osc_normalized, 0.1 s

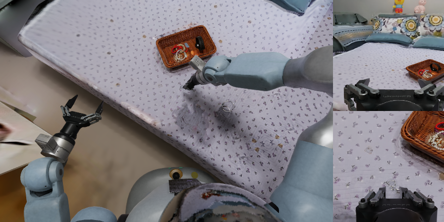R 562 -73 46, 26 29 -92, 76 -65 1, 30. L 419 318 264, 92 -29 -26, -29 -96 3, 104. Camera 123 46 926, 33 -2 -94, -5 -100 0

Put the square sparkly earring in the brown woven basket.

[0.000, -0.003, -0.004, 0.000, 0.000, 0.000, 0.42, 0.000, 0.000, 0.000, 0.000, 0.000, 0.000, -1.00]
